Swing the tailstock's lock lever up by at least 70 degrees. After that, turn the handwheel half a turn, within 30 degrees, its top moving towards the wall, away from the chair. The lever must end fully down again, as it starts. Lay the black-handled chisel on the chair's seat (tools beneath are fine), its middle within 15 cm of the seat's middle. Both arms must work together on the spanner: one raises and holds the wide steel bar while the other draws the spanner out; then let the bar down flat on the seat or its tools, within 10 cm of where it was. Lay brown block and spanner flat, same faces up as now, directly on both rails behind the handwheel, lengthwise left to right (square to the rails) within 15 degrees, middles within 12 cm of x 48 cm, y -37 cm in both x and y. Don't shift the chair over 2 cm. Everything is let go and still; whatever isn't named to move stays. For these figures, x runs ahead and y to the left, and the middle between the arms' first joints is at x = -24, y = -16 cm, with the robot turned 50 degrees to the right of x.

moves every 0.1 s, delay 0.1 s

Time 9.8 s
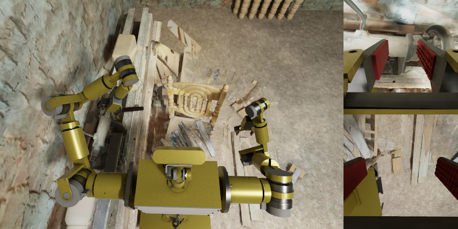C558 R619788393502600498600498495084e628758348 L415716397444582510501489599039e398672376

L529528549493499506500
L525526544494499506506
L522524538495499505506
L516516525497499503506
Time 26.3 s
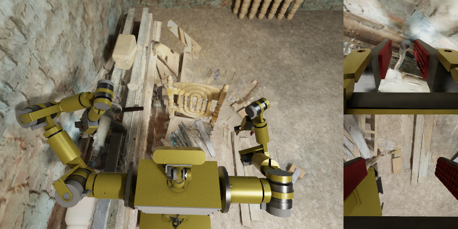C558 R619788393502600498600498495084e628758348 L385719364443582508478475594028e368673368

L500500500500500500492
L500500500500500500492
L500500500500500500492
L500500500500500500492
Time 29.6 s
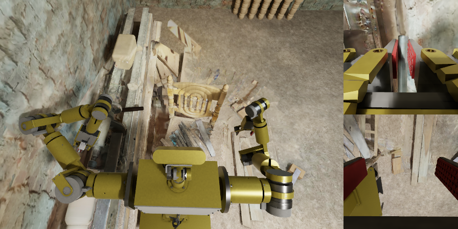C558 R619788393502600498600498495084e628758348 L378741348445583487416447515011e357694366

hold
L500500500501499500529
L500500500501499500529
L500500500500500500523
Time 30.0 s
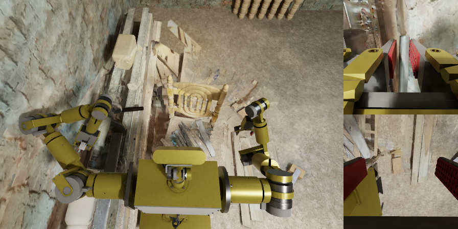C558 R619788393502600498600498495084e628758348 L378741347446583487416447514025e357694366

L500500500500500500506
hold
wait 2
L506492501
L511484503
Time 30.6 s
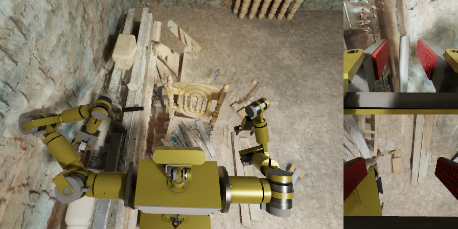C558 R619788393502600498600498495084e628758348 L379741347446583487416447514039e358694367

L517474511498507499500
L523467517496514498500e534485519
L522472525492525497500e535491518
L519480530488535496500
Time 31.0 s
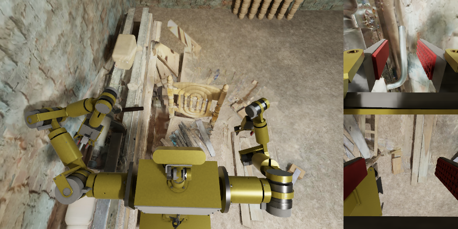C558 R619788393502600498600498495084e628758348 L387728354446584493420452537039e368686371

L516484533488538495500
L515484534488540495500
L515485533489538495500
L517486535489537494500
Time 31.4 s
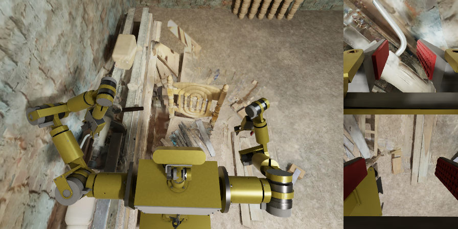C558 R619788393502600498600498495084e628758348 L394722368452587506456470584039e372680372

L521490535489533493500
L524493535490528493500e500491498
L531499537492520493500e506492501
L537502539493513492500
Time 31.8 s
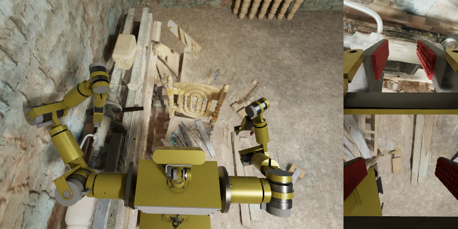C558 R619788393502600498600498495084e628758348 L403719381464593511492485599039e373678372

L545509540494506491500
L549514541495500491500
L548517542495499492500e539516517
L545519543495498492500e542520516
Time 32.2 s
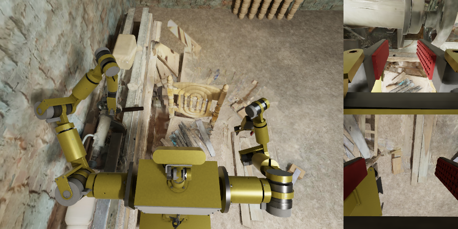C558 R619788393502600498600498495084e628758348 L423723399477597506499494600039e383677375

L537525544496497491500
L527528546498496492500
L515534548498495493500
L507538549499494493500e521526507
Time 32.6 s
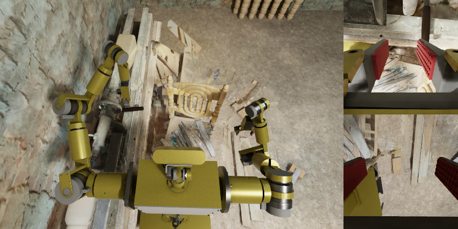C558 R619788393502600498600498495084e628758348 L438735421491600500494499600039e397686380

L497542547500494494500e517530505
L493544543499495493500
L478543531498499494500
L467542520497503495500
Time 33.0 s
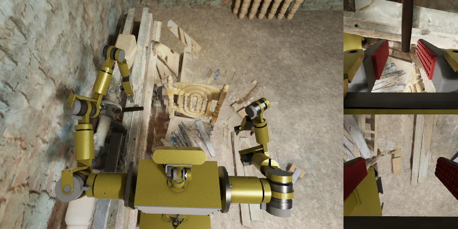C558 R619788393502600498600498495084e628758348 L435753439500600499489501599039e400695381

L461537509497505496508
L459531500497506497508e477527496
L469521498498505498507e485522496
L484513498499503498500
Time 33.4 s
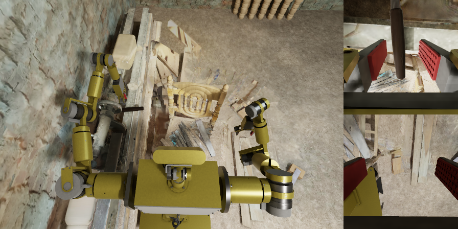C558 R619788393502600498600498495084e628758348 L418766442504600494497506600045e394703381

L493506499
L498501500
hold
hold
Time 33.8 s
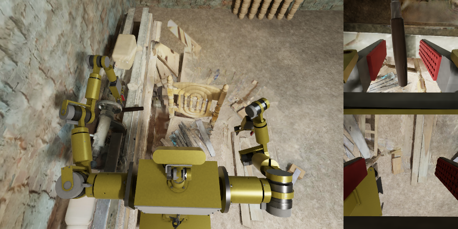C558 R619788393502600498600498495084e628758348 L417767441504600494499506600045e392706380

L509500498501497500500
L519500497503495500500
L522500497504495500500
L522500496503495500500
L512500498502497500500
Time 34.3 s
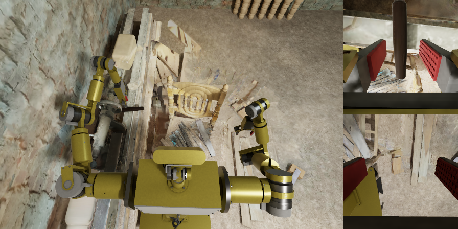C558 R619788393502600498600498495084e628758348 L425767440505600499490501600045e391709380

L503500499
Le504503500
Le505503500
hold
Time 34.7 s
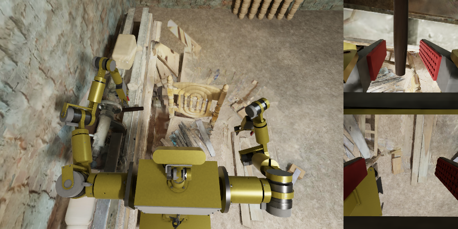C558 R619788393502600498600498495084e628758348 L426767440505600501489500599045e391710379

hold
hold
hold
hold
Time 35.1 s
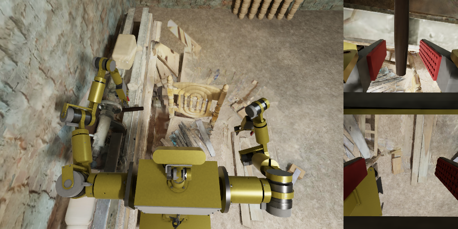C558 R619788393502600498600498495084e628758348 L426767440505600500490500599045e391711379

hold
hold
hold
L500506500
L500512500
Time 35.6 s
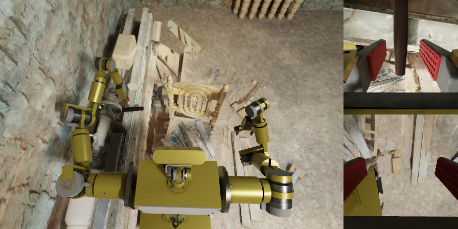C558 R619788393502600498600498495084e628758348 L426768440505600500490500599045e391712379

L500520500
L500527500499501500500
L500526499
L500522499
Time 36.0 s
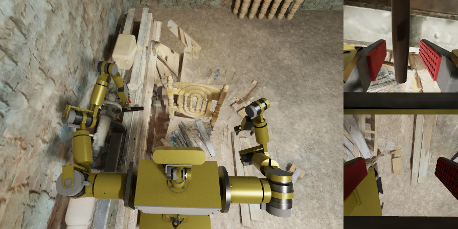C558 R619788393502600498600498495084e628758348 L427776440505600500491501600045e391716379

L500519499
L500517499
L500514499
L500511499
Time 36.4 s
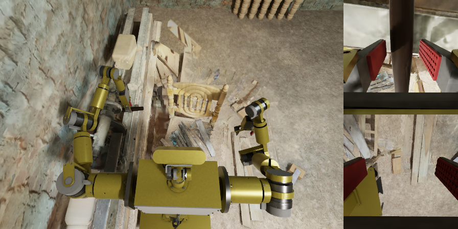C558 R619788393502600498600498495084e628758348 L427784440505600500491501600045e391720377

L500506500500500500464
L500502500500500500464
L500500500500500500474
L500500500500500500480
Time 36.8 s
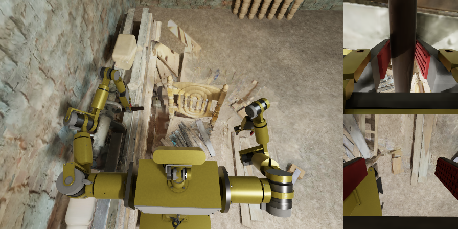C558 R619788393502600498600498495084e627758348 L427786440505600500491501600031e390721377

L500500500500500500480
L500500500500500500480
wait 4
R494495500500498500500 L499491500
R487491500501497500500 L500482500
R472480500502493501500 L507466500
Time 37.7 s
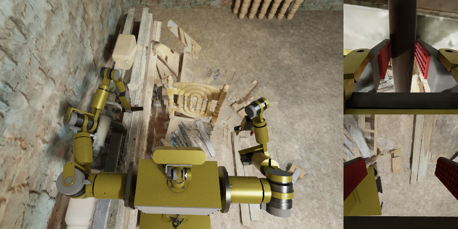C558 R618787392502600497600498496084e626757349 L426784439505600499491501600031e391720378

R460471499502489502500e481484519 L514455500501502499490
R453465501503488502500e477479523 L534460501501504498490
R452463501504487501500 L550469500500506498490
R450463500504486501500 L558475496500508497490
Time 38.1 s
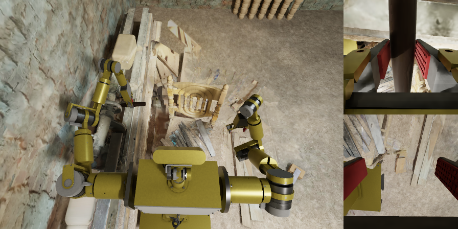C558 R601775392500600501599500511084e618751357 L436769439506600499495501600031e397711380

R450463500503487501500 L560478493500509497490
R451462500503487501500 L557482485500512496490
R450462500503487502500e477464519 L555485478499515495490
R450464500503487502500e478463517 L552488469498518494490
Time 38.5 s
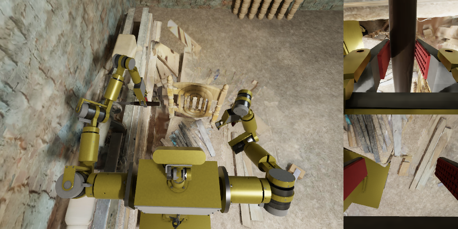C558 R577757393497600506595501532084e606736367 L462760433513599496513502599031e413705381

R452466500503487501500 L549491464498520494490
R450468500504487501496 L548493459498522493490
R448470500504487502500e484461510 L547494455497523492490
R446475501503488502492e490460509 L541496459497521493490
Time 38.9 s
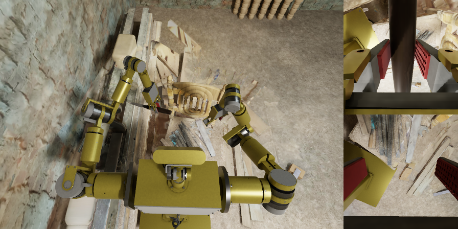C558 R554744393492599509586502551081e596722372 L483756415521597487545502589031e420707380

R448478502503489501495 L536496463498519494490
R445484501504488502491 L524497475499513496490
R443488501504488503493e485469501 L515499485499507498490
R441493502503488503486e488469500 L507499493499503499490
